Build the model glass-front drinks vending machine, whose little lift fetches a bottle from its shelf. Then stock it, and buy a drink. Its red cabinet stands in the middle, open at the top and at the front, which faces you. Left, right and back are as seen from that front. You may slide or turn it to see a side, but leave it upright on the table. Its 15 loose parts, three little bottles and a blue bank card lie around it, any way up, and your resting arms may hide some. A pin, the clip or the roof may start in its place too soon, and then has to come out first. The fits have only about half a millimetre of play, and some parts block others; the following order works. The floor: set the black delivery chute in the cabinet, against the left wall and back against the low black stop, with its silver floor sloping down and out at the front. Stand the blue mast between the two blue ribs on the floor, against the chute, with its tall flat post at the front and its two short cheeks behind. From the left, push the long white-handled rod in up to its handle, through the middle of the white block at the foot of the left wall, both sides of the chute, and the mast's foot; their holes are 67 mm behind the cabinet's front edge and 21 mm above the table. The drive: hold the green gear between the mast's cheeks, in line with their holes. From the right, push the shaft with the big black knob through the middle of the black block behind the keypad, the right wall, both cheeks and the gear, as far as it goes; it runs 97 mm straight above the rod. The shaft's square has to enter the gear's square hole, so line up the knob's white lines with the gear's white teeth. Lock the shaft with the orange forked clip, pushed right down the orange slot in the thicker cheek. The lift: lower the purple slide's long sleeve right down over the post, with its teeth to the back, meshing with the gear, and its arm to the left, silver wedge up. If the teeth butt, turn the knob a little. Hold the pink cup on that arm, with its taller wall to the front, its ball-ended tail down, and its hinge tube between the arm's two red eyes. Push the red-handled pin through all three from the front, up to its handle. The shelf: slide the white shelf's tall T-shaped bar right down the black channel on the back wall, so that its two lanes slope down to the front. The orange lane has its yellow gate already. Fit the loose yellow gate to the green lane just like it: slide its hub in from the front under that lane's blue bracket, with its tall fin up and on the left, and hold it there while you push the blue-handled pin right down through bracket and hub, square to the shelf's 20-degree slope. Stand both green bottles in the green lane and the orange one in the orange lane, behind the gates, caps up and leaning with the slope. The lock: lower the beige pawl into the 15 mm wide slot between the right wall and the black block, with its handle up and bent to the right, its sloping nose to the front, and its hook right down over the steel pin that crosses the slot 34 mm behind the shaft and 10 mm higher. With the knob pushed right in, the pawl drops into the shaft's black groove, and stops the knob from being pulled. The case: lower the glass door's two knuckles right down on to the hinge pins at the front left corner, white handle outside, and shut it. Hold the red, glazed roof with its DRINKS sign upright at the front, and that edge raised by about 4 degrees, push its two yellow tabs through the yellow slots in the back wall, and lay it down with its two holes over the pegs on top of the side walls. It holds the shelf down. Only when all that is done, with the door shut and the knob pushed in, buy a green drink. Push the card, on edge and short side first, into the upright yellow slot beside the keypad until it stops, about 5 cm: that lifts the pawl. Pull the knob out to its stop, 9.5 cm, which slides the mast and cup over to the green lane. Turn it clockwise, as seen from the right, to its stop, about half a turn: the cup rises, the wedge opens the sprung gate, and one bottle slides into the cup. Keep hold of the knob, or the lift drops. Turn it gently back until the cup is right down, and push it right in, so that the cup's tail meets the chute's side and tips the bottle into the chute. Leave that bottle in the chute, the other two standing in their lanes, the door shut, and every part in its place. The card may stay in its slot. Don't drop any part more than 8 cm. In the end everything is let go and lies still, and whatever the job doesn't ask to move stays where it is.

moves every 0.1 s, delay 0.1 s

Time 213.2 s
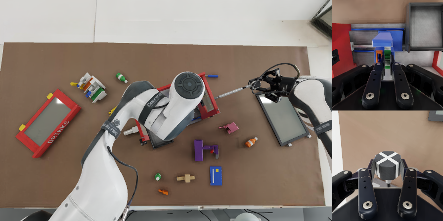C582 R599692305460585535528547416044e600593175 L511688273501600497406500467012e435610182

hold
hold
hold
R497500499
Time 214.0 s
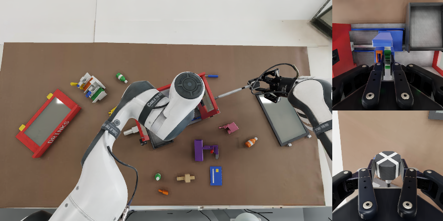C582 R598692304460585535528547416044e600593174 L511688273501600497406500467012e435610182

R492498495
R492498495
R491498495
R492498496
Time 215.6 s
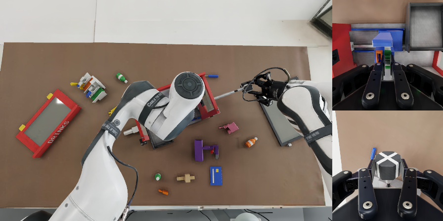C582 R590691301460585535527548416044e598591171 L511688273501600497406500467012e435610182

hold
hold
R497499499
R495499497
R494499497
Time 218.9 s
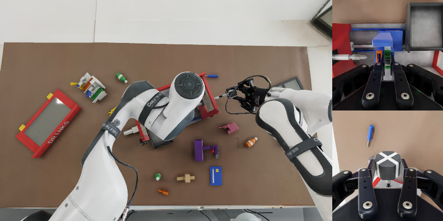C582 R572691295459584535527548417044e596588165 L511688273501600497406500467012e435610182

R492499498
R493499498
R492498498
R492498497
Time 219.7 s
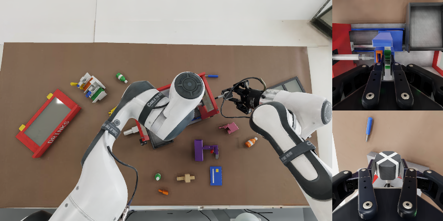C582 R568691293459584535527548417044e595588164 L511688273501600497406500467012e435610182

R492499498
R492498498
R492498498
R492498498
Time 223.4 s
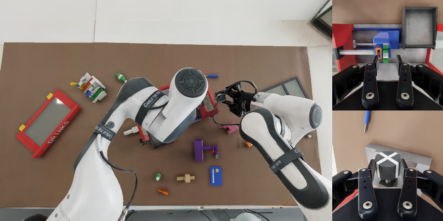C582 R560691290460585535527548417044e594587162 L510678272501600497406500466035e435608180

L504497505
L503500505
L503500505
L504500505
L504500504
L504500504
L504500504
L504500504
L504500504
L504501504
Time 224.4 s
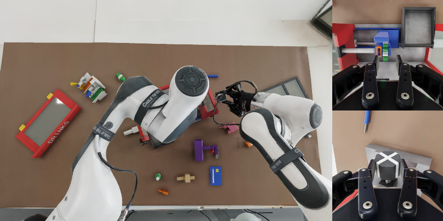C582 R560691290460585535527548416044e594587162 L510676272501600497406500466035e435608180

L504501504
L503503504
L503503504
L503503504
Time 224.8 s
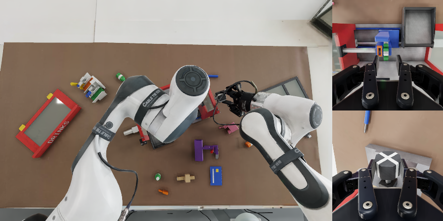C582 R560691290460585535527548416044e594587162 L510676273501600497406500466035e435609181

L503503504
L502503504
L502503503
L502503503
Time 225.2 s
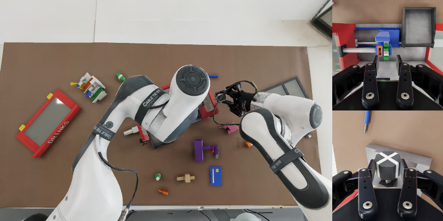C582 R560691290460585535527548416044e594587162 L510676273501600497406500466035e435609181

L502503503
L502503503
L502503503
L502503503
L502502503
L502502503
L501501502
hold
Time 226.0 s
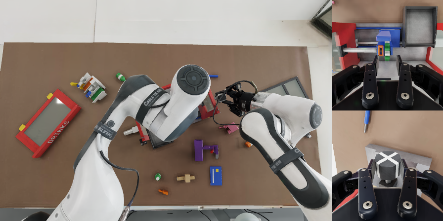C582 R560691290460585535527548416044e594587162 L511677273501600497406500466035e435610181

hold
R497501500
R495501500
R492501499
R490501498
R487501497
R485501496
R483501495
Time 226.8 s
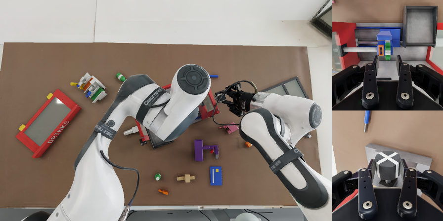C582 R560691290460585535528548417044e594587162 L511676274501600497406500466035e436610181

R483501495
R483501494
R483501494
R482500494
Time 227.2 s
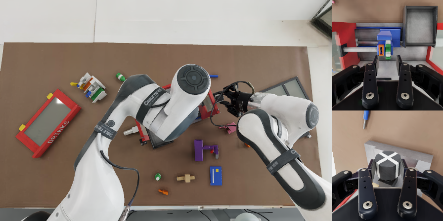C582 R558691290460585534528547417044e594587162 L511676274501600497406500466035e436610181

R481500493
R480500493
R478500492
R500500500500500500490
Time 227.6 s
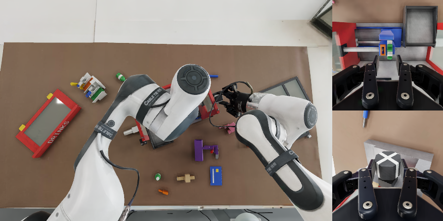C582 R557691289460585534529547416044e594587162 L511676274501600497406500466035e436610181

R500500500
hold
hold
R500499501
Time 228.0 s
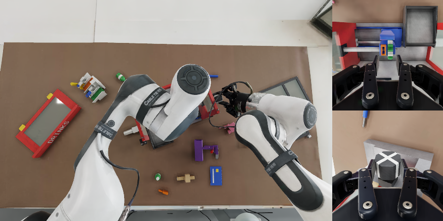C582 R556691289460585534529547416044e594587162 L511676274501600497406500466035e436610181

R498498501501501500490
R496499501498501499490
R495499501495501498490
R493500501492501497490
R491502500490501497490
R490504499491501498490
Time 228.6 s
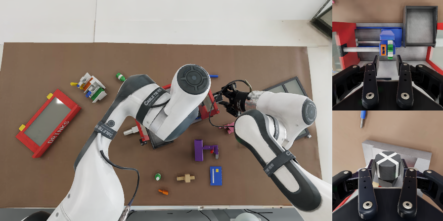C582 R556691289463588530530542414044e593587163 L511676274501600497406500466035e436610181

R489505498492501498490
R489505497497501500490
R489506496502501502490
R488505495505501503490
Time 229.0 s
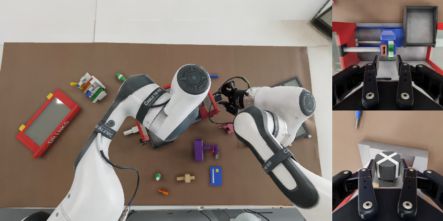C582 R556691289465590525530536412044e593588164 L511676274501600497406500466035e436610181

R487505494508501504490
R486505493511501505490
R485504492512501505490
R484503492512501505490
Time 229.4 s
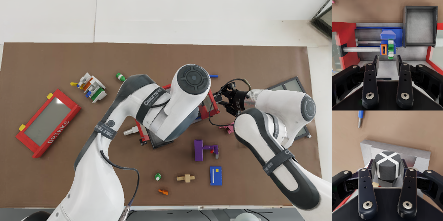C582 R556691289462588530530542414044e593587163 L511676274501600497406500466035e436610181

R483503492512501505490
R482502491512501505490
R482501491511501505490
R482500491509501504490
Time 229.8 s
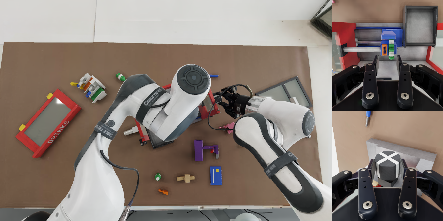C582 R556691289459582540527553420044e594587161 L511676274501600497406500466035e436610181

R481498492507500504490
R481497493502500502490
R480496494498500501490
R480497494494500499490
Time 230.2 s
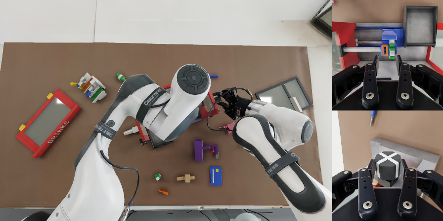C582 R555691289458579544526558423044e594586160 L511676274501600497406500466035e436610181

R479497495492500499490
R479498495491500499490
R480498495491500500490
R480500495493499501490
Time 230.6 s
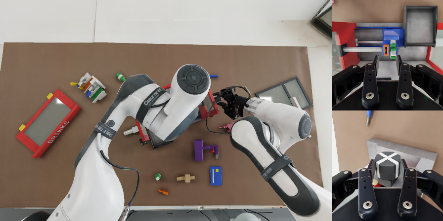C582 R555691288462584539528551418044e593586160 L511676274501600497406500466035e436610181

R479501494495499502490
R480501493497499502490
R479501493497500502490
R479501493497500502490
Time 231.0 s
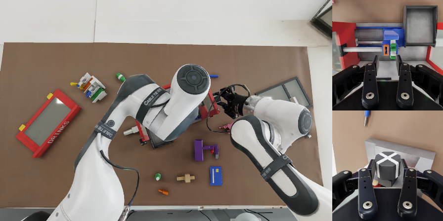C582 R555691289462585537528549418044e593587161 L511676274501600497406500466035e436610181

R478501493497500502490
R500500500500500500490
hold
hold
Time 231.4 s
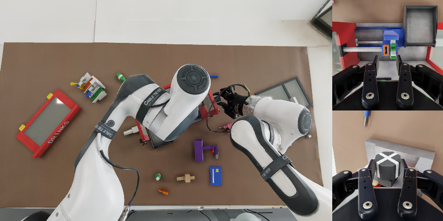C582 R555691289462585537528549417044e593587161 L511676274501600497406500466035e436610181

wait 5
R499500500500500500524
R499500500500500500524
R499500500500500500524
R499500499500500500518
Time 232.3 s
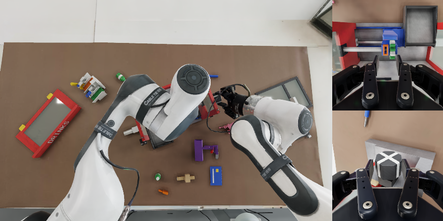C582 R555691289462585538528549418056e593587161 L511676274501600497406500466035e436610181

R499504496499500500505
R499505495
R499505495
R500505495
R500504495
R499504495
R499504495
R499504495
R499504495
R499504495
R503497492
R506490489
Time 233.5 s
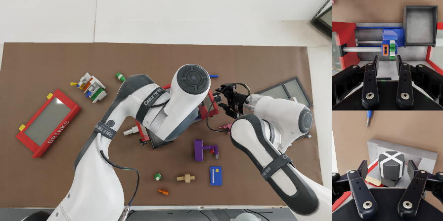C582 R555690290462584538528550418067e593587161 L511676274501600497406500466035e436610181

R509483486
R511477483
R511472480
R512471477
